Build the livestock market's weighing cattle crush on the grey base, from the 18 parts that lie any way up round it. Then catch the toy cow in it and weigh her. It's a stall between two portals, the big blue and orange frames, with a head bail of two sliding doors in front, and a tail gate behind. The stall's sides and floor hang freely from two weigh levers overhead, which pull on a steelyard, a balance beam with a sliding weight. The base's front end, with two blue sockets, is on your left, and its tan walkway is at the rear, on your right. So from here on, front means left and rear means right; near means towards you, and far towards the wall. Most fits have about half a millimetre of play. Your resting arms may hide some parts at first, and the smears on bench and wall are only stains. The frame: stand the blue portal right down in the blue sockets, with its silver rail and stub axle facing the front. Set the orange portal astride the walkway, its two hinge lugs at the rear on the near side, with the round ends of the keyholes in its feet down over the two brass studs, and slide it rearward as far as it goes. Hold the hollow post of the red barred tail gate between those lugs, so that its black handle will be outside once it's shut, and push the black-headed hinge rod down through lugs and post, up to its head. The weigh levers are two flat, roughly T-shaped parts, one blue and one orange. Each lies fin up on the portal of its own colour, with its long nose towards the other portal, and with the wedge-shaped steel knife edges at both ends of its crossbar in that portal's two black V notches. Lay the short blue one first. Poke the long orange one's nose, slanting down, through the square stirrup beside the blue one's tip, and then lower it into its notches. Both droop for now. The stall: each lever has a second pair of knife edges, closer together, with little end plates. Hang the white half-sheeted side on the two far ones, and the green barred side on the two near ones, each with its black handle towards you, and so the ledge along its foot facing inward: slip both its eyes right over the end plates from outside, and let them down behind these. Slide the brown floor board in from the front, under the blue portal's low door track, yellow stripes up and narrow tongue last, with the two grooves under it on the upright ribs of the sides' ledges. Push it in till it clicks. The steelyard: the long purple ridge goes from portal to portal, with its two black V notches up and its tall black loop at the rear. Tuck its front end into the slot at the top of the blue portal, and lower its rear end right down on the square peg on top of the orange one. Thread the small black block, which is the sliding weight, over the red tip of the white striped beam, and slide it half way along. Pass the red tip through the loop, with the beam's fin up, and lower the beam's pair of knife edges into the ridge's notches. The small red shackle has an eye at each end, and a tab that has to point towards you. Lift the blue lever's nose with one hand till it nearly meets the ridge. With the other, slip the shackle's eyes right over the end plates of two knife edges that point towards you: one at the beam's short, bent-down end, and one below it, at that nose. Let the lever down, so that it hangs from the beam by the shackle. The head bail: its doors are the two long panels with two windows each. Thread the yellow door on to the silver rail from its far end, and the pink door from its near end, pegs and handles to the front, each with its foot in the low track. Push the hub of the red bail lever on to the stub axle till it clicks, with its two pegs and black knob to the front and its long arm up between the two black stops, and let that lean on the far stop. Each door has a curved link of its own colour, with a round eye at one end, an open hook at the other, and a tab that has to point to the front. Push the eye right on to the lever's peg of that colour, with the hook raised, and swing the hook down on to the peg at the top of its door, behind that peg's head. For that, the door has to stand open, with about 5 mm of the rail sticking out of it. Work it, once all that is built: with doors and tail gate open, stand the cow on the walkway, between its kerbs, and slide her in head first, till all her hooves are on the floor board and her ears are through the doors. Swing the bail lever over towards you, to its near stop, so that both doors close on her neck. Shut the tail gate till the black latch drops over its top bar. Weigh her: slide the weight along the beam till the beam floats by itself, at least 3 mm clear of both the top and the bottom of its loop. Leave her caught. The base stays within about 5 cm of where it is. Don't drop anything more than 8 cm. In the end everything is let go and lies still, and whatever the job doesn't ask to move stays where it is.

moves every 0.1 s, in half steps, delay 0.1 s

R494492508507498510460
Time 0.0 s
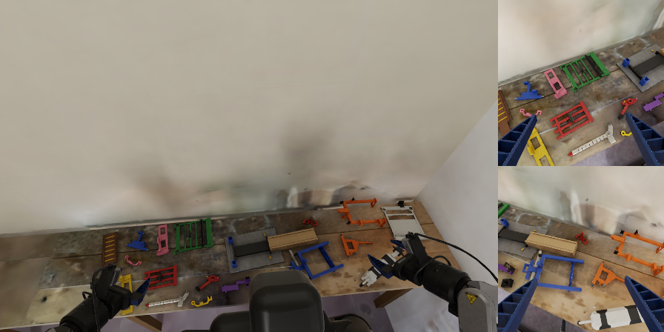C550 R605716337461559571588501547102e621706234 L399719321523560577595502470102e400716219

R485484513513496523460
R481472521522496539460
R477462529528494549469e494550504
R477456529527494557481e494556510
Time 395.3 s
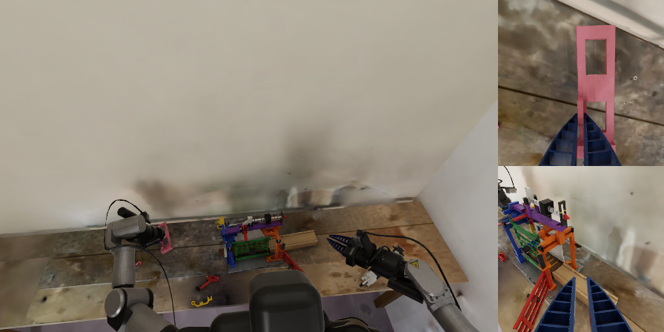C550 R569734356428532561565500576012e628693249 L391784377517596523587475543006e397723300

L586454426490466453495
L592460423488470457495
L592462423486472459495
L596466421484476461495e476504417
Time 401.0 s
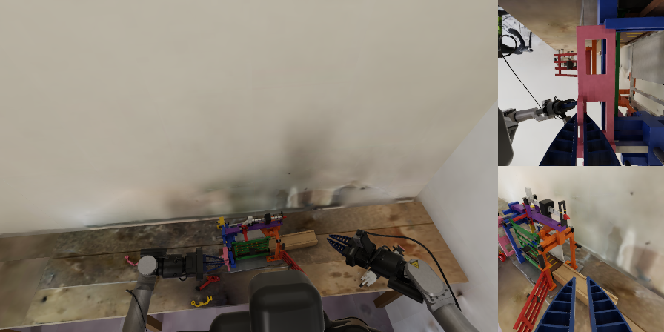C550 R569734356428532561565500576012e628693249 L467761345595526514485501599006e400749271

L498500508
L498500508
L498500508
L500500508
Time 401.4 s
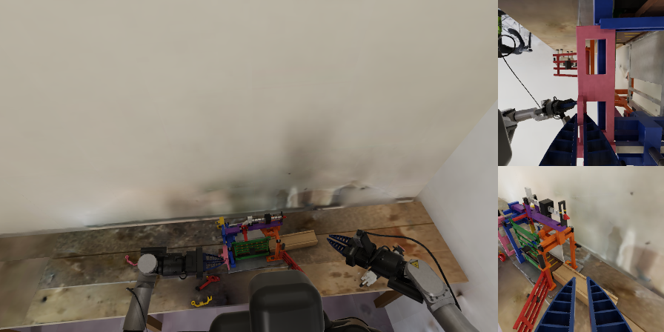C550 R569734356428532561565500576012e628693249 L467761346596526514485501599006e400749273

L500500508
L498500508
L498500508
L500500508
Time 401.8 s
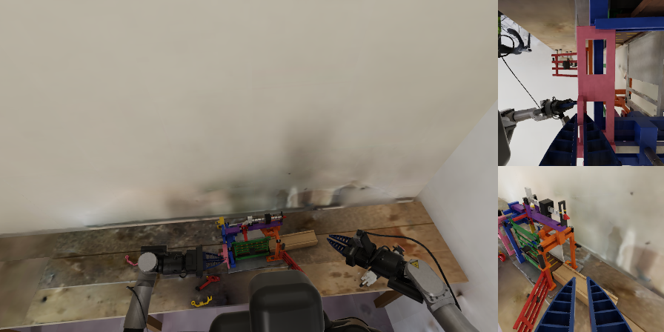C550 R569734356428532561565500576012e628693249 L467761348596526514485501599006e400749274

L500500508
L500500506
hold
hold
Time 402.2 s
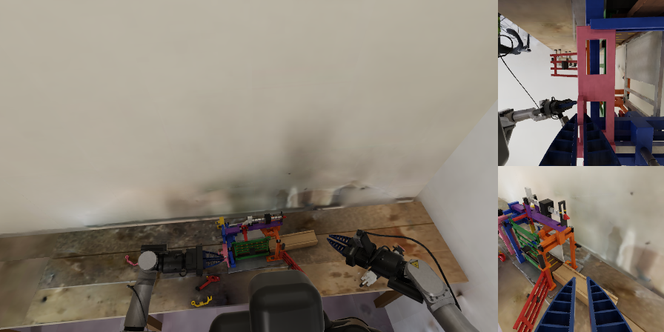C550 R569734356428532561565500576012e628693249 L467761349595526514485501599006e400749275

hold
L500500500500500500514
L500500500500500500508
hold
hold
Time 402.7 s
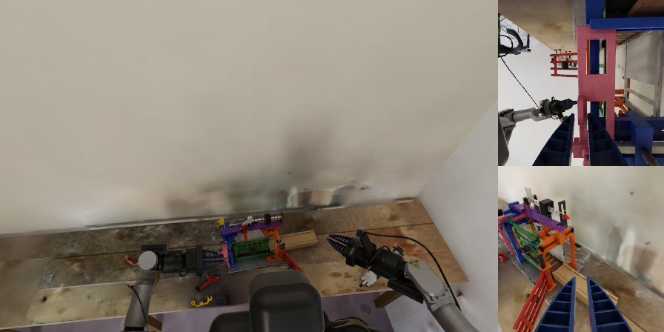C550 R569734356428532561565500576012e628693249 L467761349595526514485501599014e400749275

hold
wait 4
L486496499
L474492497
L460488496
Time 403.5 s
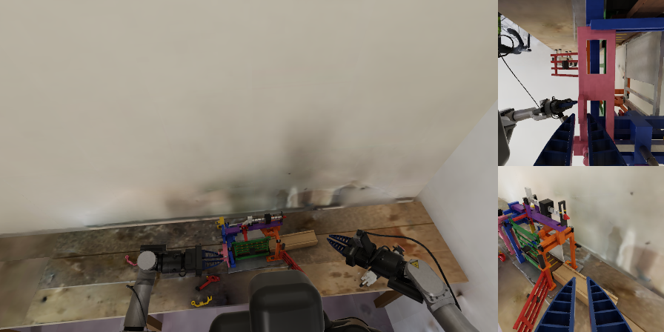C550 R569734356428532561565500576012e628693249 L465761349596526514485501599013e400749275

L452488494
L468492496
L488498497
hold
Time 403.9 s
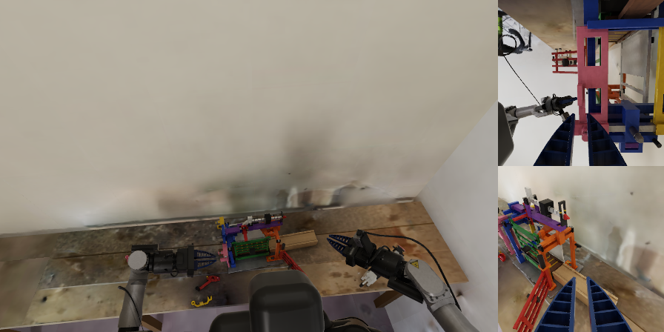C550 R569734356428532561565500576012e628693249 L459759348595526514485500599013e398746275

hold
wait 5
L498506498499504510528
L494510498501508520528
L484528493502516534516
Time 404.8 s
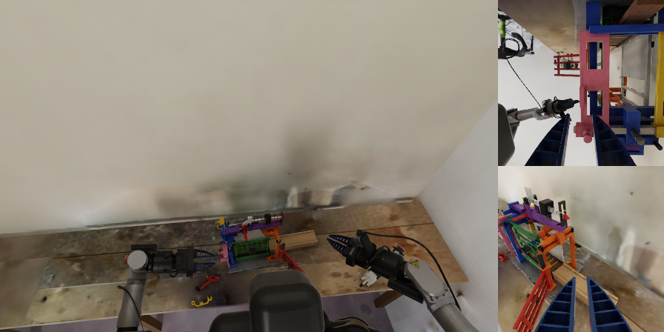C550 R569734356428532561565500576012e628693249 L458760347594531513487500599032e397745275

L473546487502520544500
L461564484503520552500
L455580480505522556500
L465580480505522552500
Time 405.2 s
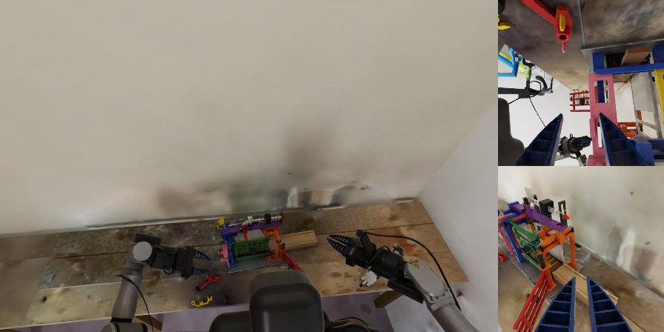C550 R569734356428532561565500576012e628693249 L451771344580561501501496600041e393737280

L473576483503520550500e489468513
L489554489504514538500e491472512
L500536494505510526500
L504518498501506512500
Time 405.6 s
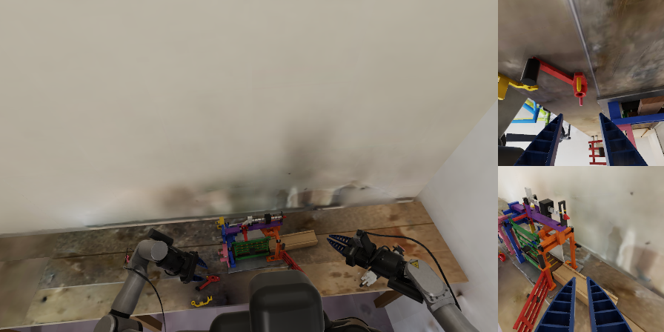C550 R569734356428532561565500576012e628693249 L446785341556583495515496599041e392732282

L502504500
hold
hold
hold
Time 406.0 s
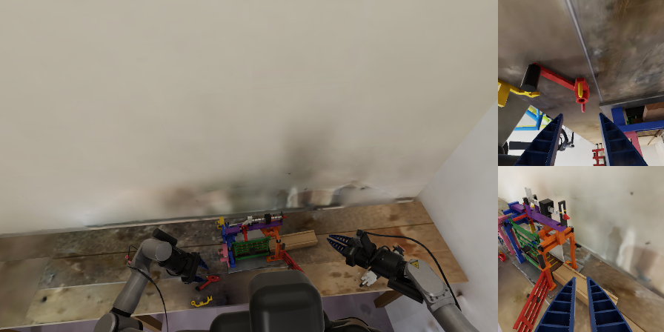C550 R569734356428532561565500576012e628693249 L446786341553584494517496599041e392732283

L512516501502500502500
L524532499
L530538496
L526538495500500500500
L520530497
